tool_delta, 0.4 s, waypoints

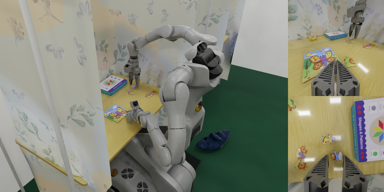R -79 1028 1669, -1 100 0, -77 -1 64, 63. L -109 1041 1322, -36 49 79, 91 0 41, 4. Camera 1061, 0 56 83, 100 0 0

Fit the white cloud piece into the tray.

R499501519500500500502 L500500500500500500501
